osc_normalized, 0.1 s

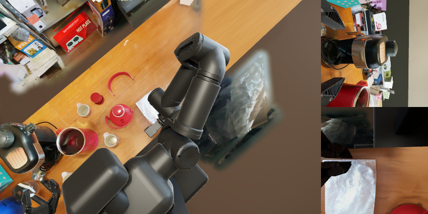R 128 -291 42, 2 1 -100, 100 3 2, 9. L 273 337 196, 94 -25 -24, -26 -97 -1, 108. Camera 59 -192 1108, 12 -12 -99, -65 -76 1

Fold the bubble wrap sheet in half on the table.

[0.077, -0.003, 0.100, -0.002, 0.114, 0.001, 0.87, 0.000, 0.000, 0.000, 0.000, 0.000, 0.000, -1.00]
